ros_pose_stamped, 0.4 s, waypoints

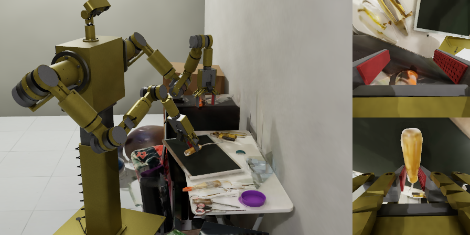R 455 95 61, 30 40 -86, -89 44 -11, 23. L 413 425 156, -2 -1 -100, -70 -71 2, 83. Camera 983 -1618 864, -32 88 -34, 94 34 0
right_pose: {position: {x: 0.4554, y: 0.0951, z: 0.0608}, orientation: {x: -0.520, y: 0.813, z: 0.092, w: 0.245}}
right_gripper: {position: 0.0233}
left_pose: {position: {x: 0.4126, y: 0.4250, z: 0.1564}, orientation: {x: 0.925, y: -0.379, z: -0.008, w: 0.008}}
left_gripper: {position: 0.0830}

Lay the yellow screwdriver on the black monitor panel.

right_pose: {position: {x: 0.4566, y: 0.0977, z: 0.0468}, orientation: {x: -0.520, y: 0.813, z: 0.093, w: 0.245}}
right_gripper: {position: 0.0001}
left_pose: {position: {x: 0.4104, y: 0.4247, z: 0.1544}, orientation: {x: 0.925, y: -0.379, z: -0.009, w: 0.008}}
